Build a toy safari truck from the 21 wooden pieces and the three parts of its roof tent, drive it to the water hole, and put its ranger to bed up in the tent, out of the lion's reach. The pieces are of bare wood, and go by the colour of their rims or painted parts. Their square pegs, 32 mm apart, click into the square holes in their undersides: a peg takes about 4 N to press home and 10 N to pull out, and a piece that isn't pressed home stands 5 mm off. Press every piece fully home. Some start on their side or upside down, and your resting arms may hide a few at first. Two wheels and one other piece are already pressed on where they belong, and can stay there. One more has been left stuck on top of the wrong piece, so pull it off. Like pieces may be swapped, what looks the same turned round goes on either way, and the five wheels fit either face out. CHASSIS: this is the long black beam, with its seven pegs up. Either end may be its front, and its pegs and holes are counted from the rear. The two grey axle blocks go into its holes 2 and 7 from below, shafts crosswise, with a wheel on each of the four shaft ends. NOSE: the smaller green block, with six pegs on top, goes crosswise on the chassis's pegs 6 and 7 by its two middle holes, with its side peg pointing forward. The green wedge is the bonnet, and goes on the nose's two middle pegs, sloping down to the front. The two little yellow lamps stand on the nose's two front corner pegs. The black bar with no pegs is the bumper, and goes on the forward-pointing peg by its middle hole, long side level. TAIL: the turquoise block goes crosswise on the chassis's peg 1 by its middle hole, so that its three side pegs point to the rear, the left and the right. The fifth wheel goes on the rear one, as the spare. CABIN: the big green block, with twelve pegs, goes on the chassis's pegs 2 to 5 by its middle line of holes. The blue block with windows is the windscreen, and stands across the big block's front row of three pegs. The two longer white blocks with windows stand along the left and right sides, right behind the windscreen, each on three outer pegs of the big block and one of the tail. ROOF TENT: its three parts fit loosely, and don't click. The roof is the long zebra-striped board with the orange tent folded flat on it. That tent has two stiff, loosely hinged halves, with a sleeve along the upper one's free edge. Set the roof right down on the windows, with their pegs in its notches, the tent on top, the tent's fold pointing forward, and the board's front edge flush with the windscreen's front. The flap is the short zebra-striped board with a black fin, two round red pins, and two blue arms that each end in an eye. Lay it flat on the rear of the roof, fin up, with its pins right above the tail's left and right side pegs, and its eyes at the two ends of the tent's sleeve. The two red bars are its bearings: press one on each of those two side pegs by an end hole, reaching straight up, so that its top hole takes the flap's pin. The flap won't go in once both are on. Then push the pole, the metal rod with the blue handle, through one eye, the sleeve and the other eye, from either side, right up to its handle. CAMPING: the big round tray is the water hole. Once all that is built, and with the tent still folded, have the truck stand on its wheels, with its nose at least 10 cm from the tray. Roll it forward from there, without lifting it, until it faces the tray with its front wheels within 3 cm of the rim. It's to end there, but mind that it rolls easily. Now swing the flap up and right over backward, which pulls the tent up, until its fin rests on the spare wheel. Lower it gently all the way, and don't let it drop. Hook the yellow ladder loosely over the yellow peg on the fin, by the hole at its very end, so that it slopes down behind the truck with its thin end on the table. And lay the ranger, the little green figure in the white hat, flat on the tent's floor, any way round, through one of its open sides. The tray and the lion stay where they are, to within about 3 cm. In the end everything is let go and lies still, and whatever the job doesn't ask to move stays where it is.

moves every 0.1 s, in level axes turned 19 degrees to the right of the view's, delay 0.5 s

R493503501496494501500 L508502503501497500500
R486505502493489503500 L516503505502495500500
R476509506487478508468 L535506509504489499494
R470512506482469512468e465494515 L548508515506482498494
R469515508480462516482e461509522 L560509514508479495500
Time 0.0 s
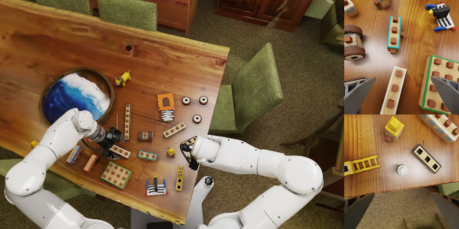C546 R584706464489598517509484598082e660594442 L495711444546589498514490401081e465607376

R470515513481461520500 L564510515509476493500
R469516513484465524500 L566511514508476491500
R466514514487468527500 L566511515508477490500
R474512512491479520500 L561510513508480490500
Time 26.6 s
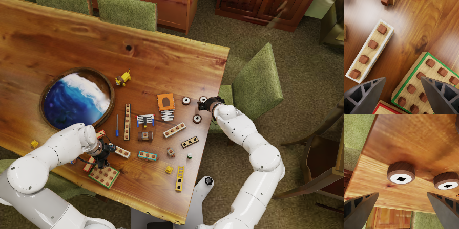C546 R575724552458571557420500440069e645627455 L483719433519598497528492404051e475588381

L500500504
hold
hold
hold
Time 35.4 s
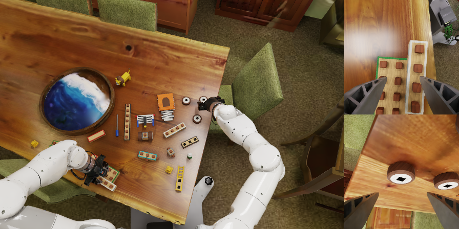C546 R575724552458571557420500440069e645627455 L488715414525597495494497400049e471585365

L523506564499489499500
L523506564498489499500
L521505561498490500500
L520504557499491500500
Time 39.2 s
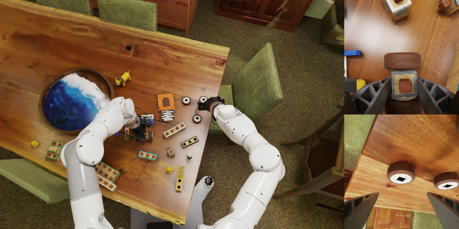C546 R575724552458571557420500440069e645627455 L513727476528596500536489407033e491608410

L469502443503480501490
L472513446503480501490
L474520452503480501490
L486522468501486500490
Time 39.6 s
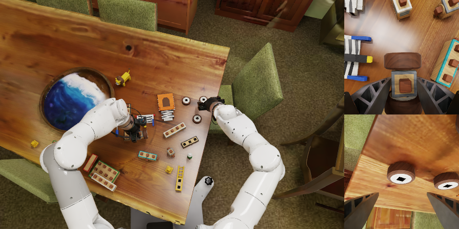C546 R575724552458571557420500440069e645627455 L504718466523597508555494417033e483598398

L494522484501491499490
L499518495501497499490e494514497
L500516496
L499506501
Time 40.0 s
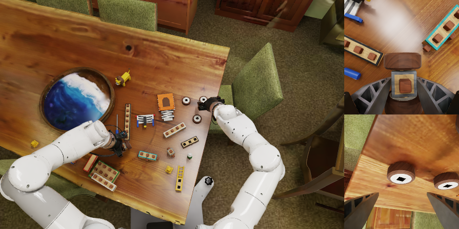C546 R575724552458571557420500440069e645627455 L491722446516597519577500437033e470595378

L498501501
L498500501
L499500501
hold
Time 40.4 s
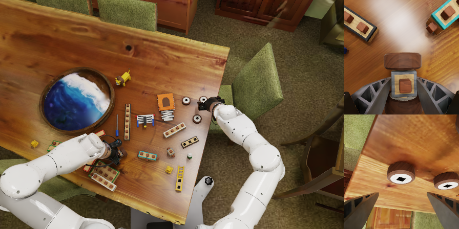C546 R575724552458571557420500440069e645627455 L490730441516596521582499442033e466599373

hold
hold
hold
L499501500
L500503500499500499490
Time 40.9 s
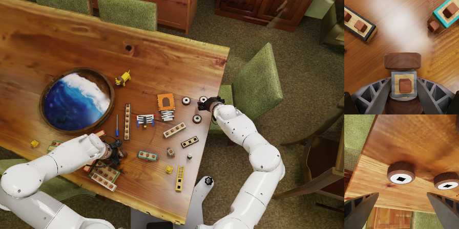C546 R575724552458571557420500440069e645627455 L489730441516596521582500442033e466600373

L500504500
L500503501499500499490
L500503501
L500503501499500498490
L501503500
L500500500
L500500500
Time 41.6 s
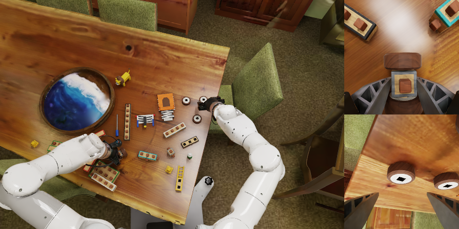C546 R575724552458571557420500440069e645627455 L489731441517597520582498442032e466601374

hold
hold
hold
hold
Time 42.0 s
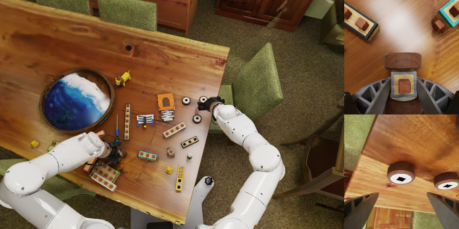C546 R575724552458571557420500440069e645627455 L488732442518596520582497443032e466601375

hold
hold
R500500499 L500500500500500500514
R500499499 L500500500500500500514
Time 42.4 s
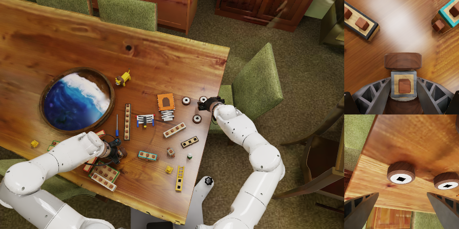C546 R575724552458571557420500440069e645627455 L488732442518596520582496442031e466601375

L499493499500500500510
L498485498
L502475499500507502500
L506470499500515503500
L525476508500529504506
L541487514499540505506
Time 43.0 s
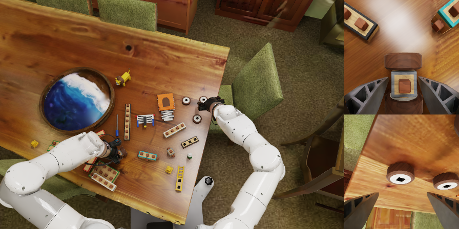C546 R575724552458571557420500440069e646627455 L488730442518596519582496442044e466599374

L553494520498544505500
L557498524499544504500
L560502525499542501500
L560504525499540500500
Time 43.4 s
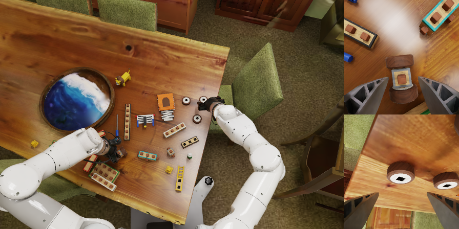C546 R575724552458571557420500440069e646627455 L495720444519597513559499419047e472593380

L559504526500539499500
L560504527500537498500
L555504525500532497500
L552503524500529496500
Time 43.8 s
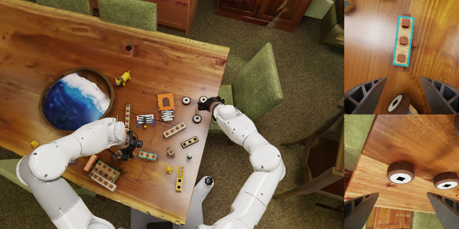C546 R575724552458571557420500440069e646627455 L516719451519598500506499400049e485592397

L536501518500520497500
L524500513501511499500
L509499507501505500500
L504499502e499505501
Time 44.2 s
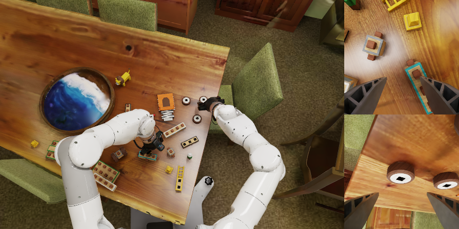C546 R575724552458571557420500440069e646627454 L543722462519597487448499415049e502598413

Le496504500
hold
hold
hold
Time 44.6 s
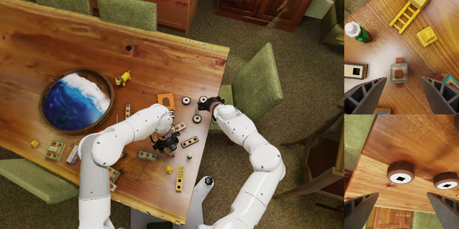C546 R575724552458571557420500440069e646627454 L552722466519597484435500424049e510603418

hold
hold
hold
hold
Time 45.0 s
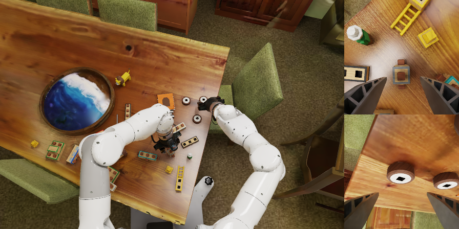C546 R575724552457571556420499440069e644629455 L552722466519597484435500424049e510606419

R500507504500497500500 L501508502499499499500
R500514507501494500500 L503516503
R500523509501497500500 L503523499
R497526509 L502526499
R495521506 L500522499
R496513506 L501516499
R499506504500500500469 L501508500500500500469
R498502501500500500469 L501503499499500500469
R499500501500500500483 L501500500500500500482
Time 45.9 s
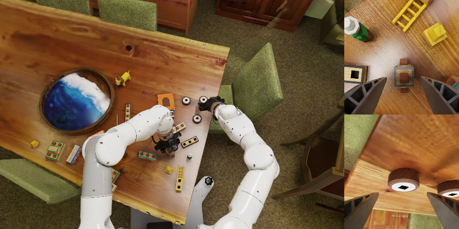C546 R574732555455570555423500436069e640633455 L552730467520597484436500423049e511610420

R498500500500500501488 L502500499500500500488
R498500499500500501488 L502500498500501500488
R498500499500500501488 L501500499500501500488
hold
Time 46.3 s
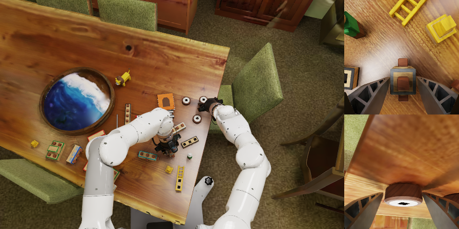C546 R574735556455571555423500437051e636637455 L552734467520597483436500423031e512613421

hold
hold
hold
R500492500 L501492499
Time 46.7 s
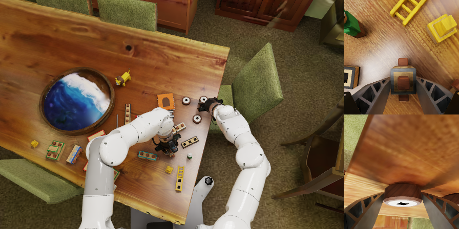C546 R573735556455570555423500436051e636636455 L552734467520597483436500423031e512613421

R500484500 L501484499
R494469494495498505490 L498473503500488496490
R487461485489496510490 L496468506500477493490
R476457473484495516490 L490470513499466489490
R466459460480495520490 L489474516497459484490
R462465452479494520490 L482479519493457482490
R461468451480494519490 L482481521491459480490
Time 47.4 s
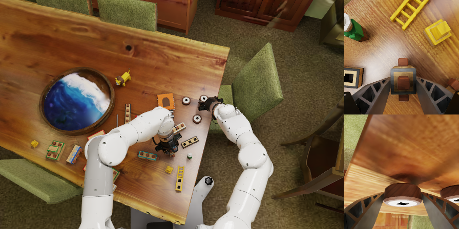C546 R572729555452571552424495436051e639633455 L553728467523596485441501419031e508610419

R461472449480494519490e501495500 L480483524488460478490
R461474447480493519490e499498501 L478483526486461477490
R466483445480493516490 L477484526485466477490
R467487445480493516490 L478484525484470477490
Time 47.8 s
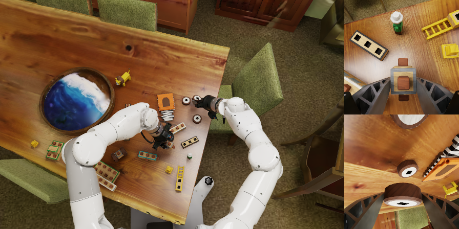C546 R560713539430566528435458437051e645627455 L548716473546589500494503400031e493607411

R476494456485495513490 L482487520488478483490
R485500467490496509490 L487489515493487488490
R492502477495498504490 L494493508497494494490
R495504483 L497499503
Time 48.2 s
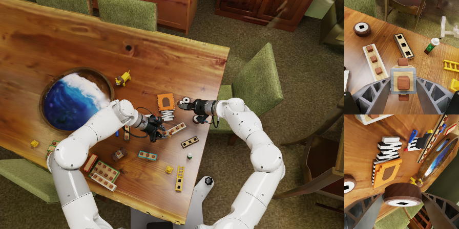C546 R544702518413549504456426450051e646627454 L540710483569571515544475414031e483615405

R498501491
R499499496 L499498501
L499498501
L499498501
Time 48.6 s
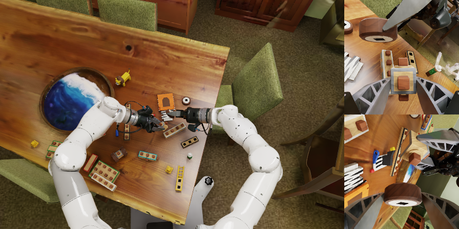C546 R537701503407536492470413461051e646631454 L535706489577560523555456429031e481622403

hold
hold
hold
hold
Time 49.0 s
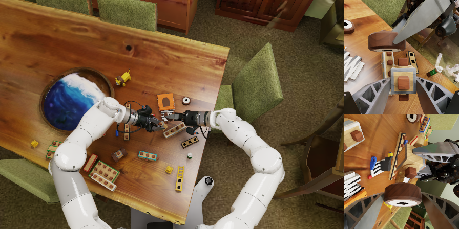C546 R536701501407536492470413461051e648631453 L535706489577560523555456429031e480622403

R503497497
R506493493
R505494490499499499490
R503497487
R501499491
R501501496
hold
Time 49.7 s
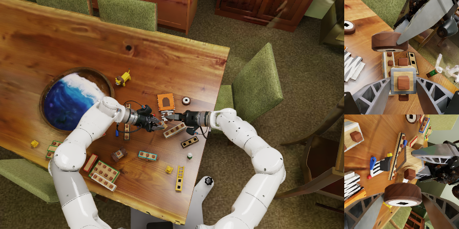C546 R538699500407536492470413461051e649630453 L535706489577560523556456429031e480622403

hold
hold
R500502499
R499503497
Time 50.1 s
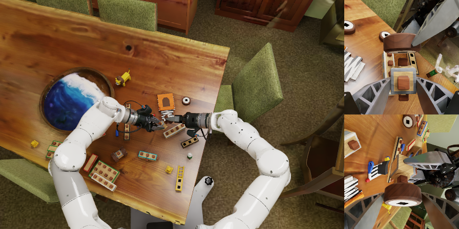C546 R538698497407537491469413461051e652628452 L535706489577560523556456429031e480622403

R499503496
R499503496
R499503498
R499503498
R499503498
R498502497
R499502497
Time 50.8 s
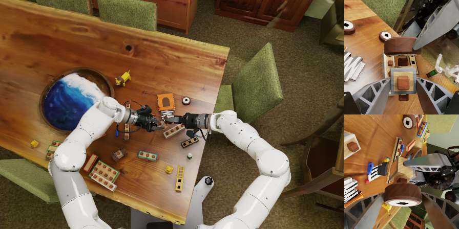C546 R538699496407537491469413461051e652629452 L535706489577560523555456429031e480622403

R500502497
R499502499
R498503499
R499502498
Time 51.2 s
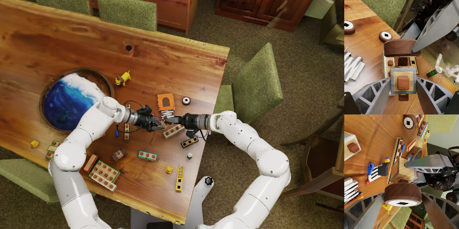C546 R538700495407537491469413461051e652629452 L535706489577560523555456429031e480622403

R500501498
hold
hold
hold
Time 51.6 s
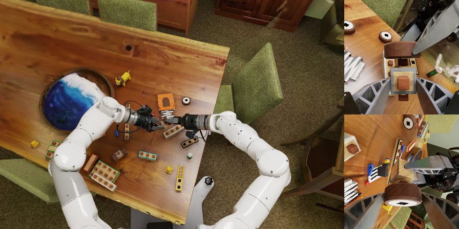C546 R537700495407537491469413461051e652629452 L535706489577560523556456429031e480622403

hold
R498503496
R497505494499499500490
R496507492
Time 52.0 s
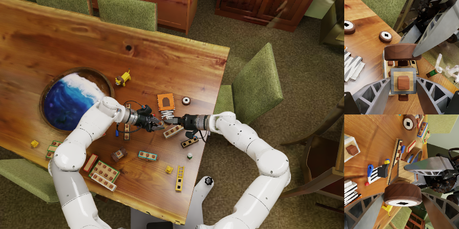C546 R537700494407537491469413461051e652629452 L535706489577560523556456429031e480622403

R497506493
R497506491498498500490
R496508489
R495509488
R496508488 L501498501
R497507489 L502497502
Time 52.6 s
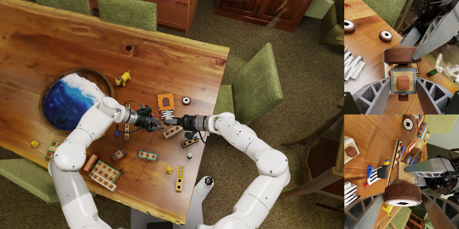C546 R536701494407536491470413462051e652630452 L534706488577560523556456430031e480622403

R498506489498498499490 L502496502
R498506490498498499490 L503496502
R498506490498498499490 L503496502
R498506490498498499490 L502496503
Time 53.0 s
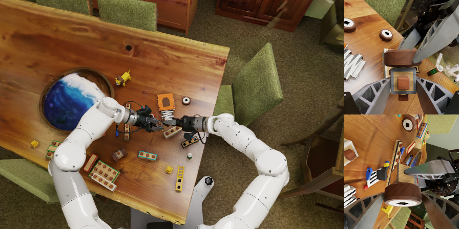C546 R535702493407535491470412462051e651630452 L534707488576561523556456430031e480622403

R498506490 L502496503
R498506490 L503496503
R498506490 L503496503
R498506490 L503496503
R499503495499499500490 L501498502
R500500500500500500490 L499500501500500500490
R502498503
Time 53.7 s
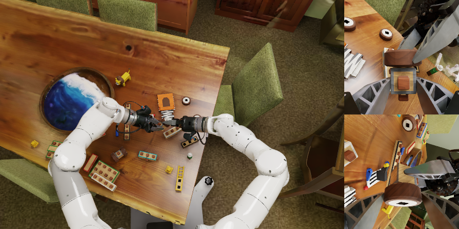C546 R535702493407535491470412463051e651630452 L534707488576560523556456430031e480622403

R503495506
R503496505
R501499504 L498503499
R501499503 L497503499
R501499503 L498503499
R501499503 L498503499
R501499503 L498503499
